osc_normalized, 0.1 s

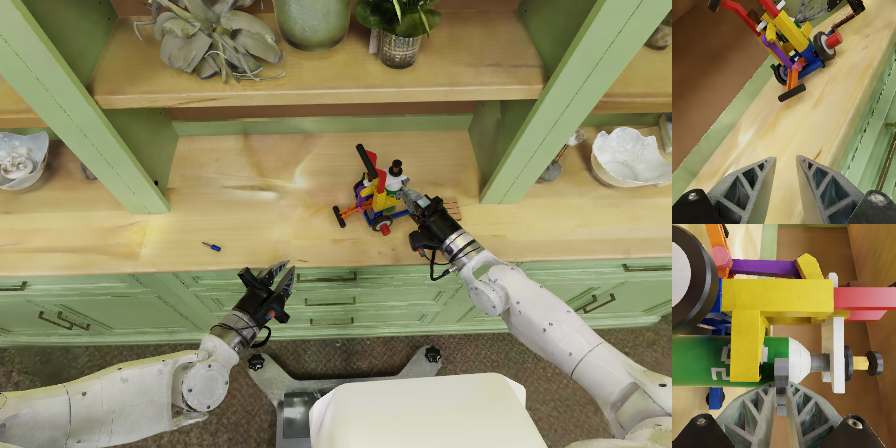R 581 -140 90, 85 53 -1, 0 2 100, 8. L 413 148 52, 83 -49 -26, -52 -51 -69, 15. Camera 85 53 809, 50 -2 -87, -5 -100 0

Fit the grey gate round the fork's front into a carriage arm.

[-0.001, 0.000, -0.012, 0.000, 0.000, 0.000, 1.00, 0.000, 0.000, 0.000, 0.000, 0.000, 0.000, 0.65]
